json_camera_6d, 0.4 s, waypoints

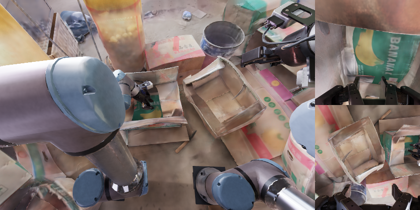R 311 -131 406, 0 -6 100, -100 0 0, 88. L -37 -3 842, 52 43 74, -7 -84 54, 49. Camera 938, -2 -43 -90
{"right": {"position": [0.311, -0.131, 0.406], "rotation": [0.000, 0.998, 0.059, -1.000, 0.000, 0.005], "gripper": 0.088}, "left": {"position": [-0.037, -0.003, 0.842], "rotation": [-0.851, 0.329, 0.409, -0.067, -0.841, 0.536], "gripper": 0.049}}

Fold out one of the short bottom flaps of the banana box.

{"right": {"position": [0.311, -0.131, 0.406], "rotation": [0.000, 0.998, 0.059, -1.000, 0.000, 0.005], "gripper": 0.088}, "left": {"position": [0.020, 0.000, 0.854], "rotation": [-0.851, 0.330, 0.408, -0.069, -0.842, 0.536], "gripper": 0.050}}
